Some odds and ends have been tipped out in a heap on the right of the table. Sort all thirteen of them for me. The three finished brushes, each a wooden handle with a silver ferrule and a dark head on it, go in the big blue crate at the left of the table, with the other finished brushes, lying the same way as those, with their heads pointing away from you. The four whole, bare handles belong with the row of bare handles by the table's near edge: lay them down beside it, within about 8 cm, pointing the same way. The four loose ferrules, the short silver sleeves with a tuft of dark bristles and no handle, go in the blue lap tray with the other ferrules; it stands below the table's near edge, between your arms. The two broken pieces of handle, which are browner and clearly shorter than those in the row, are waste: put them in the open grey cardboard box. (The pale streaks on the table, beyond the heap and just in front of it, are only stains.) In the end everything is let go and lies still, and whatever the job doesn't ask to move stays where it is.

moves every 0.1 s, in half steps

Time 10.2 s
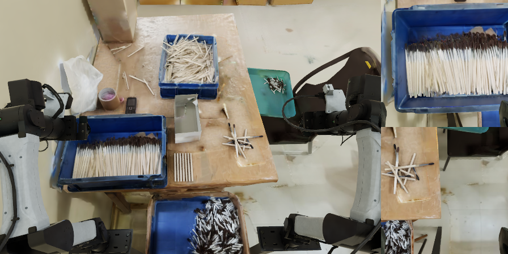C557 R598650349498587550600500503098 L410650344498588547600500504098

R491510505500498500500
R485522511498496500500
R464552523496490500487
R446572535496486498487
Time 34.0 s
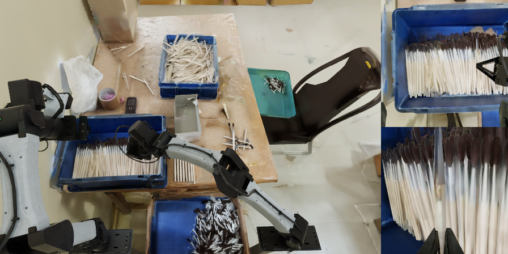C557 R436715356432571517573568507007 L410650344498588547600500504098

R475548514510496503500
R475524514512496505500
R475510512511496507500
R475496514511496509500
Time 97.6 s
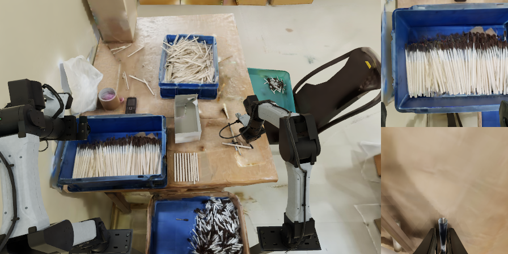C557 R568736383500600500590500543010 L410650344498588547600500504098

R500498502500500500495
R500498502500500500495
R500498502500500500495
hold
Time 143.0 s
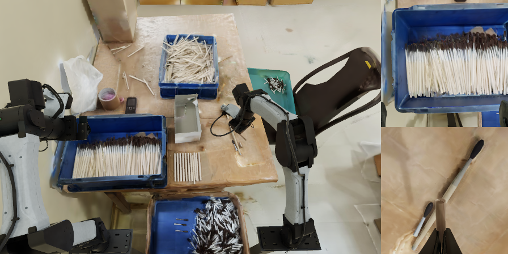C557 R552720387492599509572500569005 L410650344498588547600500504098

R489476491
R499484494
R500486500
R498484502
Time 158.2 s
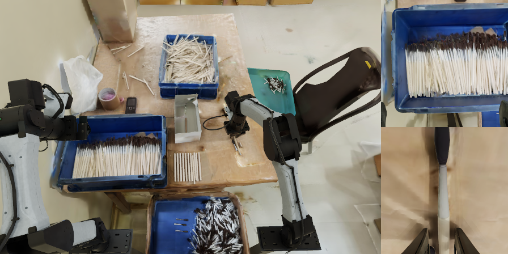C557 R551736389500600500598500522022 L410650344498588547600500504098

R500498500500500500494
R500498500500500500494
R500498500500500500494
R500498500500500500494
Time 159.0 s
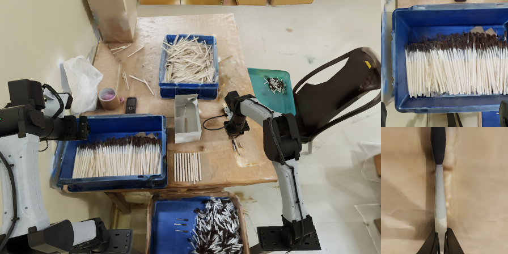C557 R551736389500600500598500522007 L410650344498588547600500504098

R500488500500500500495
R500478500500500500495
R500450500500500500495
R500422500500500500507
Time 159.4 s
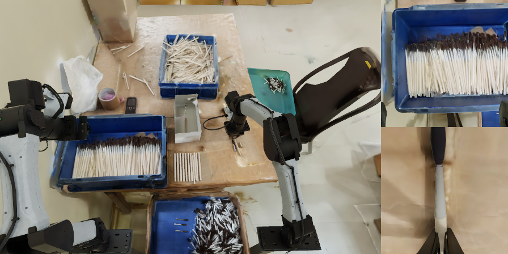C557 R552735388501600498598500522007 L410650344498588547600500504098

R488392497
R477372486
R468388473
R461412468
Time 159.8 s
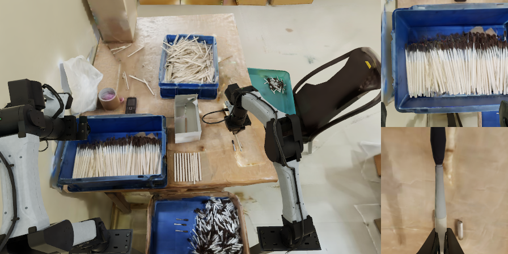C557 R550723387501600498598499522007 L410650344498588547600500504098

R466442475
R481464484
R495472491
R498474496
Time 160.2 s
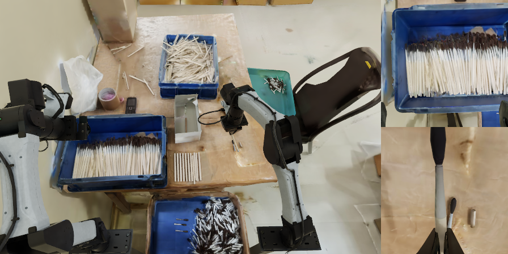C557 R546720385501600498597499523007 L410650344498588547600500504098

R498472498
R498472498
R498474500506502503500
R498476500
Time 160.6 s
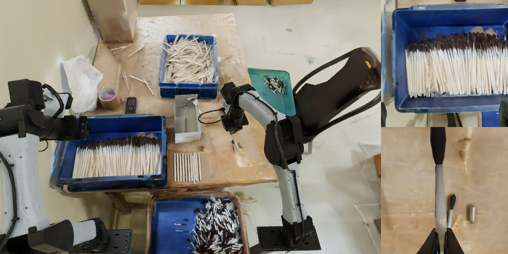C557 R546718384501600499598499522007 L410650344498588547600500504098

R498486500
hold
R500508502
R500510500
R500508502
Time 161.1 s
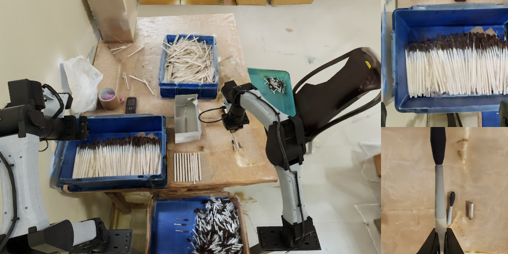C557 R546716384500600500598500521007 L410650344498588547600500504098

R498508502
R498506504
R498506504
R500506502
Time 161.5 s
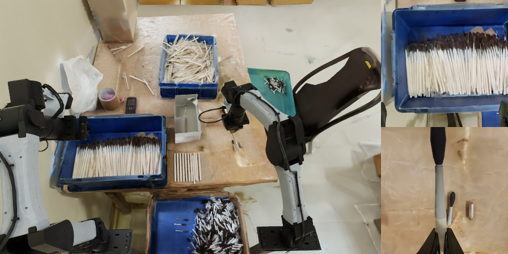C557 R546716384500600501598500521007 L410650344498588547600500504098

R500506502
R500506500
R500506500
R500506500
R489498489498502504500
R476490480499502510500
R446466455500508522500
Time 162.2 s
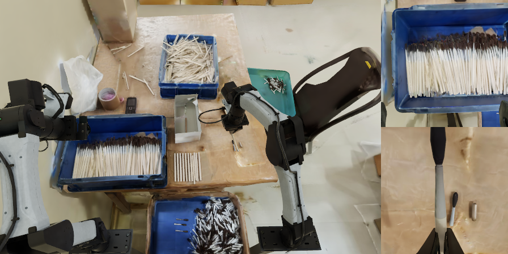C557 R545718383498600499598502520007 L410650344498588547600500504098

R416436434505510537500
R383396420511514551500
R367374419514518560500
R352380428514520564500
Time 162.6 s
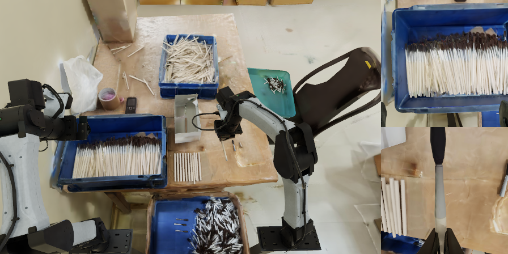C557 R530707368478598501596521516007 L410650344498588547600500504098

R346398433508520563500
R331430458505518557500
R321452483503516553500
R313462504505516549500
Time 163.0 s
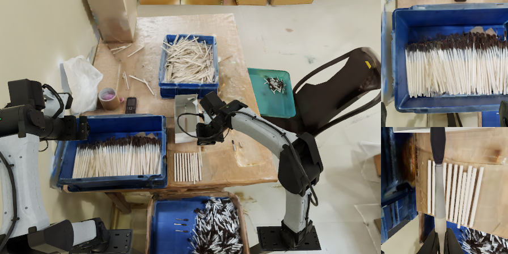C557 R505698359455589504589544511007 L410650344498588547600500504098

R310468516506516547500
R307472524506516545500
R307470522506514545500
R307466524506514545500
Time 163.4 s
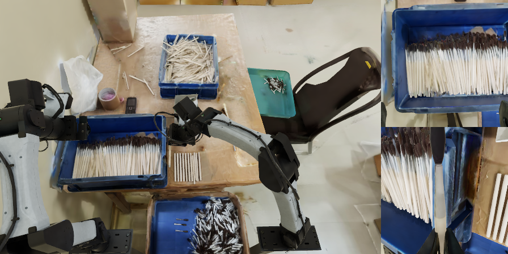C557 R476698359441580508580559507007 L410650344498588547600500504098

R307464522506514545500
R317464521506512545500
R330466518506512541500
R370492518503510530500
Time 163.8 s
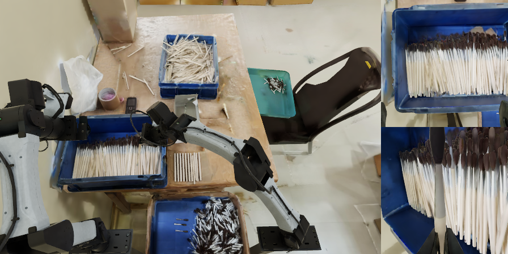C557 R448697360427568510568573506007 L410650344498588547600500504098

R404518519502508520500
R448548519499508508500
R470564519500506500500
R484568521500504496500
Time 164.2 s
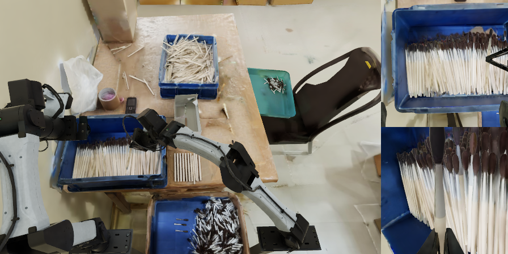C557 R440708360427567509568573502007 L410650344498588547600500504098

R484564521502502496500
R486558519502502498500
R489556515502500496500
R491540515
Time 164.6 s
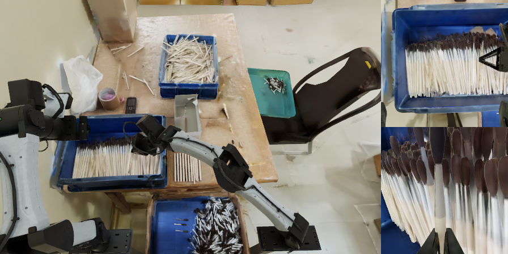C557 R439719361429571507571571500007 L410650344498588547600500504098

R491524515
R493506511
R491496511506500503500
R491494511508500503500
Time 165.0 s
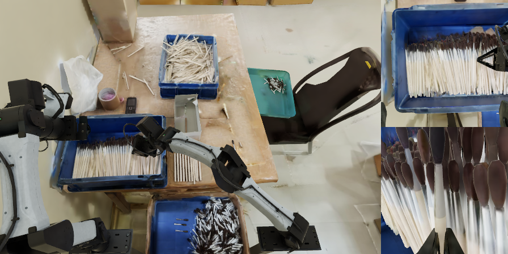C557 R439722361430571507571570500007 L410650344498588547600500504098

R493494511508500503500
R495496510506500503500
R495498510506500503500
R495498510506500503500
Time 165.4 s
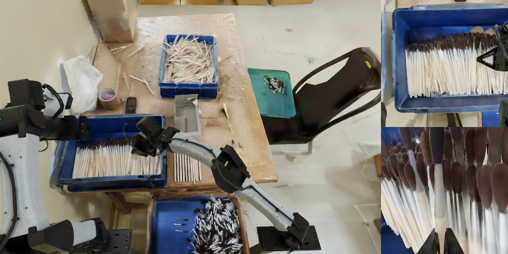C557 R439722361430571507571570500007 L410650344498588547600500504098

R495498508
R495496508
R495494506
R496496504502500502514
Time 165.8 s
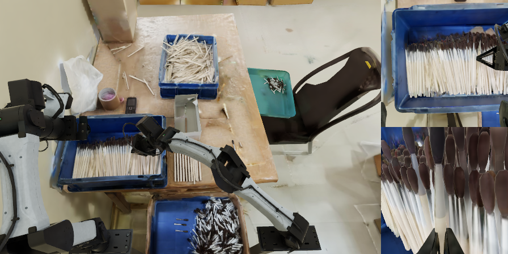C557 R438721362429570509571571501010 L410650344498588547600500504098

R498498502500500500512
R500498502500500500507
hold
R504504498
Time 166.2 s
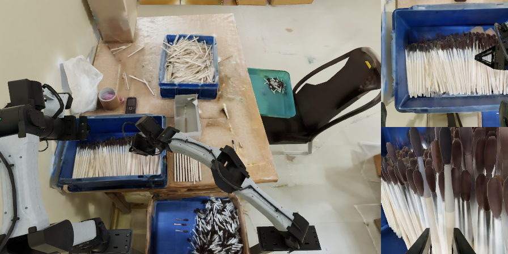C557 R438721363429569509570572502020 L410650344498588547600500504098

R504502498
R504502498
R504502498
R502502498
hold
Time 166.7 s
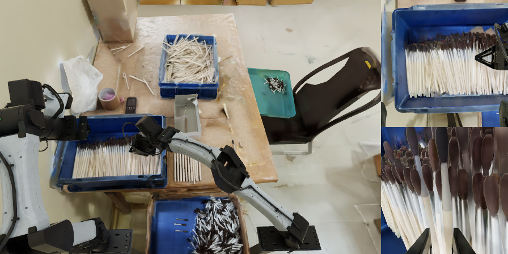C557 R438721362429570509570571502020 L410650344498588547600500504098

hold
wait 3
R500482500502500502500
R500468498502500504500
R502432496505502509500
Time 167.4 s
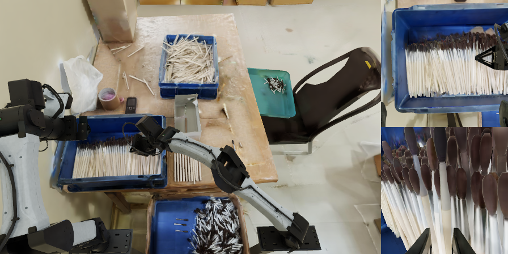C557 R438722362430571508571570501020 L410650344498588547600500504098

R503396494507502515500
R504352496510502519500
R500310500515504528500
R540322502516502520500
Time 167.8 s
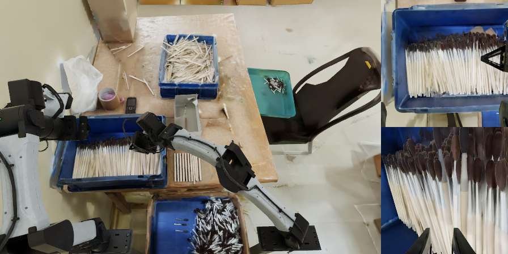C557 R440710361428568510569573503020 L410650344498588547600500504098

R588358500511500507500
R630412502509498491500
R654448507508494483500
R665472502504490476500
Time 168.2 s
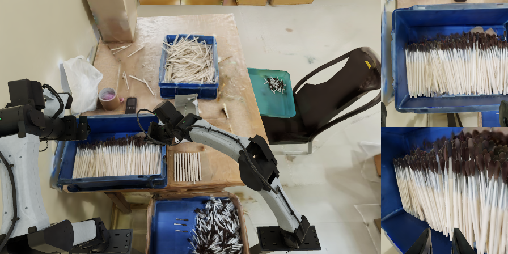C557 R461698363432572513573568504020 L410650344498588547600500504098

R668484490503488472500
R666482482503484472500
R667482476501482472500
R667482476501482472500
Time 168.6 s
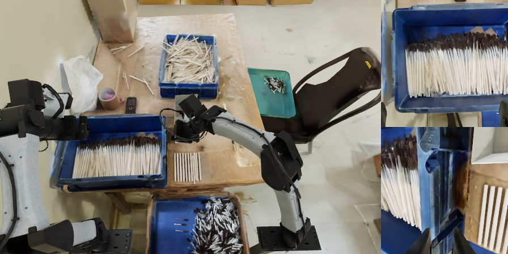C557 R487699364444582511583556507020 L410650344498588547600500504098

R669488476499482472500
R671502480497480468500
R670512488497478464500
R669526498498476460500
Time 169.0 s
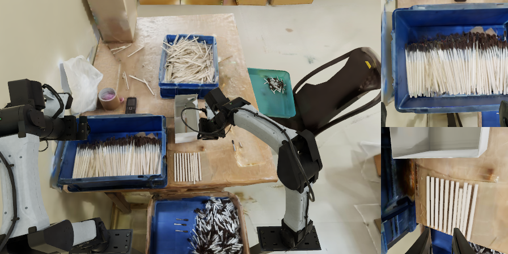C557 R513700367457590508590542511020 L410650344498588547600500504098

R666538504498476456500
R662548511496474453500
R657558519495472451500
R643566522493474451505
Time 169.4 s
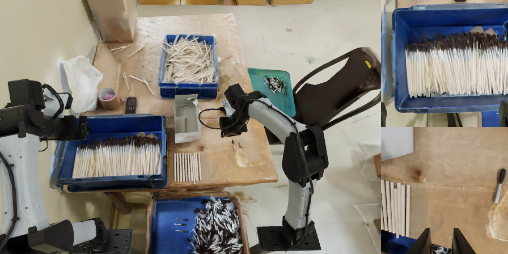C557 R538707374476597506596522519020 L410650344498588547600500504098

R630566525492474455505
R605548518494476461500
R587534514495480469500
R562520508494484477500
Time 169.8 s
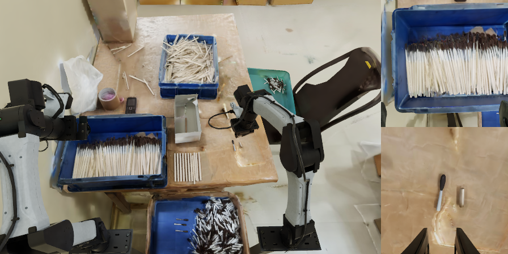C557 R554716379493600503596506528024 L410650344498588547600500504098

R544512500494488483500
R527506493493492487500
R515502485493496491500
R508500483494498495500
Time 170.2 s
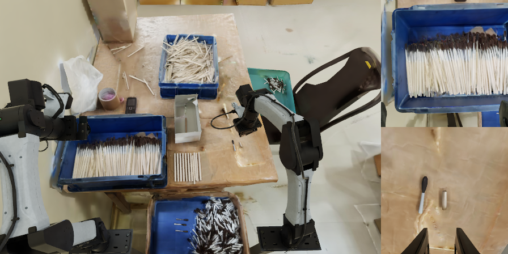C557 R558717381498600503595501532024 L410650344498588547600500504098

R506500482494500497500
R506502482494500497500
R506502482494500497500
R504502482494500497500
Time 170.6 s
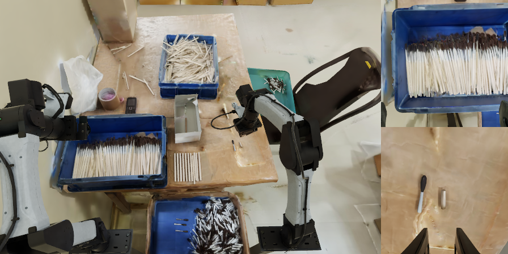C557 R558717380499600502595500532024 L410650344498588547600500504098

R504502484494500499500
R503502486
R501500490
R500498496
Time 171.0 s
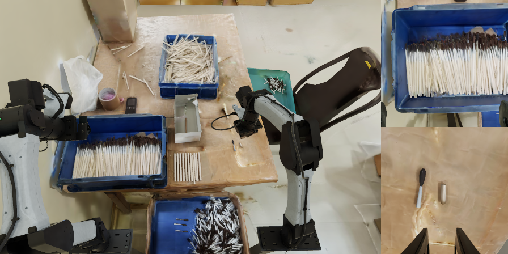C557 R558717378500600500595500532024 L410650344498588547600500504098

R498496500
R498494502
R498494502
R498494502
R500494502
R500494502
R500494502
R500496502
R500496502
R500508502
R500522504502498500500
R500550504502494500500
R497572508502492500500
